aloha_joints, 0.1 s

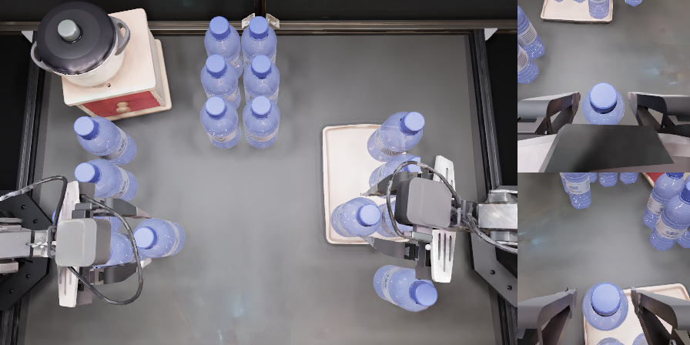R joints -5 -30 54 -2 22 1, 40 -155 156, 9 70 -70, 99 -13 0, 56. L joints 0 -33 57 8 22 -10, 12 164 148, 3 -70 -71, -100 -5 0, 55. Camera 6 -6 688, 18 1 -98, -1 -100 -1
[0.003, -0.574, 0.991, 0.139, 0.389, -0.166, 0.98, -0.083, -0.532, 0.937, -0.038, 0.392, 0.026, 0.99]

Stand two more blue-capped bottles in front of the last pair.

[0.006, -0.577, 0.991, 0.139, 0.388, -0.160, 1.00, -0.089, -0.532, 0.939, -0.040, 0.387, 0.032, 1.00]
